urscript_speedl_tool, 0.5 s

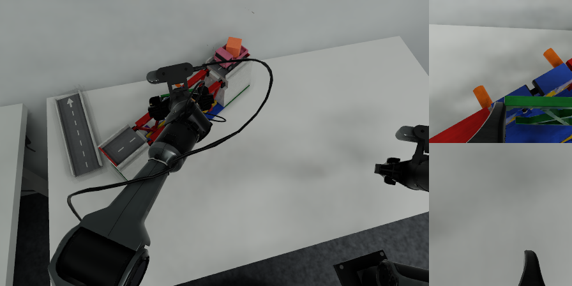R 405 614 220, 7 91 40, 99 0 -17, 44. L -86 591 400, -18 68 71, 97 0 25, 83. Camera 740, 0 90 43, 100 0 0

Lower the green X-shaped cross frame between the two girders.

speedl(in_tool([0.000, 0.000, 0.000, 0.00, 0.00, 0.00]), a=5) # right
rq_move(142) # right
speedl(in_tool([-0.001, -0.006, 0.000, -0.28, -0.01, 0.25]), a=5) # left
rq_move(71) # left
